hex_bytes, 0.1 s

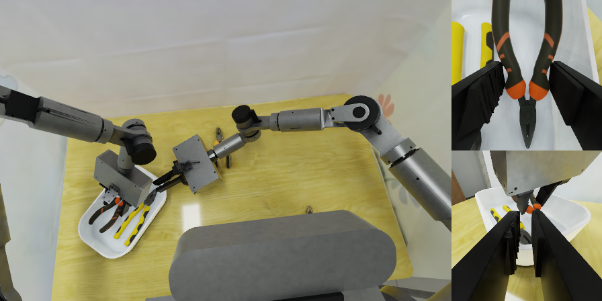R -184 751 198, -87 25 -43, -44 0 90, 12. L -313 784 149, -38 83 -40, -83 -12 55, 47. Camera 824, 0 93 38, 100 0 0

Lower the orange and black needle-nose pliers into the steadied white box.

800800800800800800D407FB7F9804800800800FA6
